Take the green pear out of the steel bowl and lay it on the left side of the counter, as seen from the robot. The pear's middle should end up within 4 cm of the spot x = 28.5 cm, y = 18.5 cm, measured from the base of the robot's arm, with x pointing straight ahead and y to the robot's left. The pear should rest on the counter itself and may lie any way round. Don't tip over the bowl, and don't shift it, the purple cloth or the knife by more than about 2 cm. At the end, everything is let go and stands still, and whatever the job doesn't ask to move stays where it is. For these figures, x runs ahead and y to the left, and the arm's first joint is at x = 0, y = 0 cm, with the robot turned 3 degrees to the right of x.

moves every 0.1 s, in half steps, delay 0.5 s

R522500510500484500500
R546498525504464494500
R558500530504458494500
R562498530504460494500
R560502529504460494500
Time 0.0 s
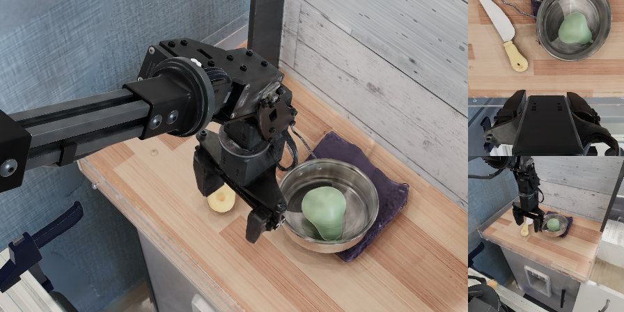C556 R501632327493600497433498574052

R560502529504462494500
R538500519503476495500
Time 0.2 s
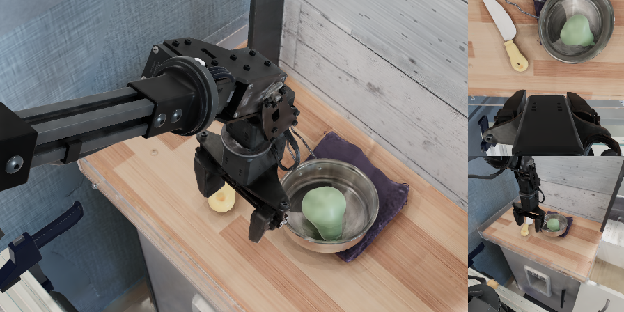C556 R502632328493600496427498569052

R535500518503478495500
R535500518502470493500
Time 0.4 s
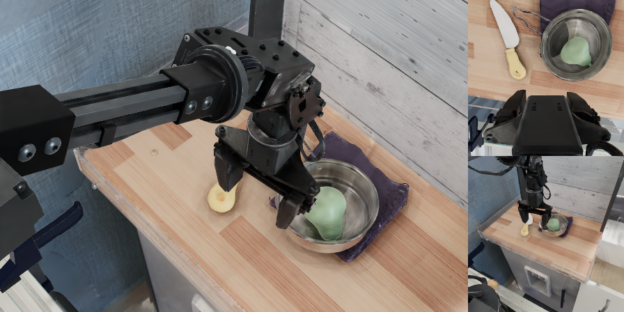C556 R508633330494600497418497558052

R538500519502472493500
R530500515503468495500
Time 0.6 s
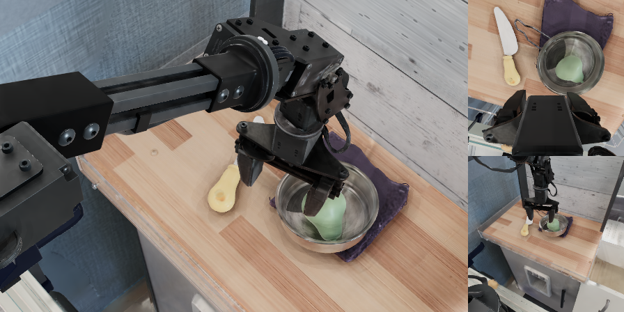C556 R513633333495600498411496546052

R526504515504464494500
R518502511504476492500
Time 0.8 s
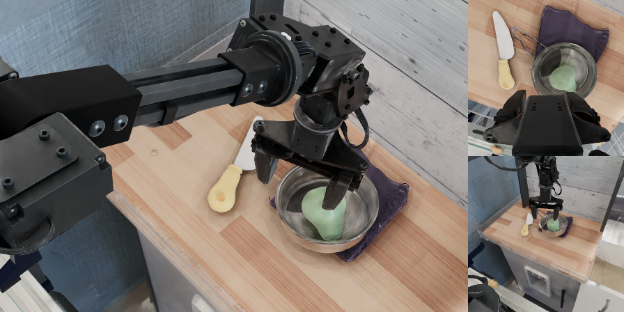C556 R516633334495600498408496539052

R511504509504482492500
R507506508502478493500
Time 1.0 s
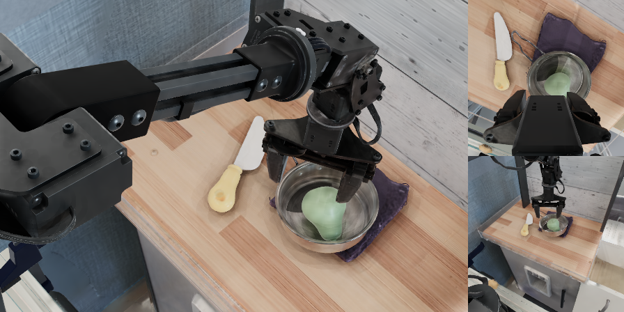C556 R519634335495600498405496531052

R506510506503478495500
R506512506503478495500
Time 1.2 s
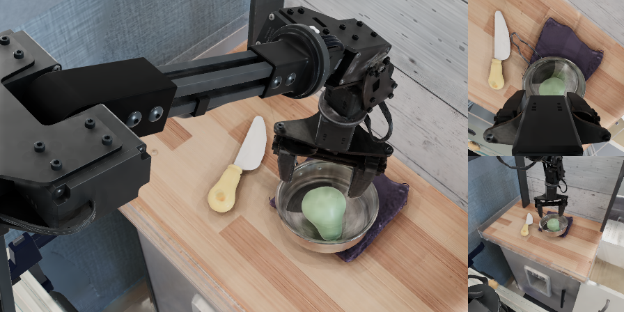C556 R521634336496600498402496519052

R504508507503484495500
R504504507503490495500
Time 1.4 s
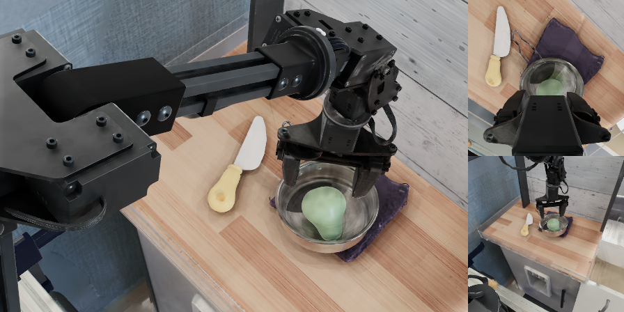C556 R522635336495600497401496513052

R502500506503494495500
R504500505503496495500
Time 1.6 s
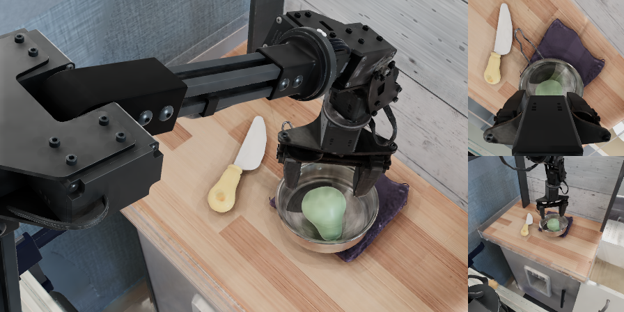C556 R522636336496600497400496507052

R502500506503496495500
R502500506501496496500
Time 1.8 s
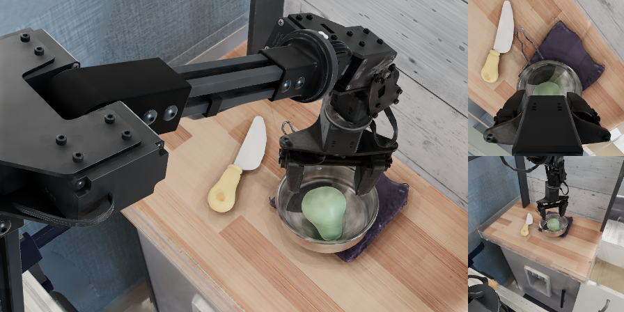C556 R522636336496600498400496501052

R501500504
R501498504
